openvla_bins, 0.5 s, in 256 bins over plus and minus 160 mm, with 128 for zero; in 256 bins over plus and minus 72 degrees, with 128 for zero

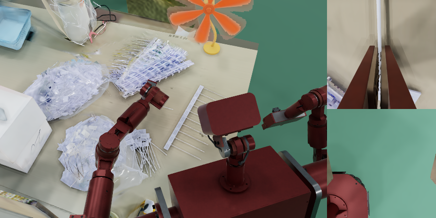R 474 67 1271, -9 33 94, 96 -21 17, 74. L -73 -36 1391, -2 14 99, -33 93 -14, 1. Camera 1161, 0 -55 -84

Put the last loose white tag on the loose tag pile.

128 128 128 128 128 128 255 129 127 91 128 128 128 0
